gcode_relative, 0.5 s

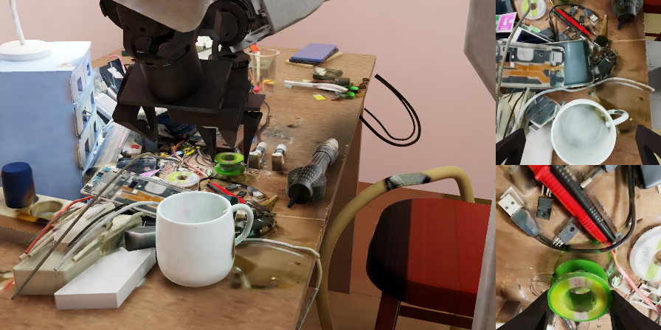R 468 -95 39, 0 1 -100, 98 18 0, 47. L 415 162 171, 5 -53 -85, -100 -8 -1, 89. Camera 124 810 439, 30 -87 -40, -94 -33 0

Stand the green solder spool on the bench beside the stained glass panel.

T1 G91 G1 X1.0 Y-1.8 Z20.4 A0.0 B0.0 C0.1 S36.9
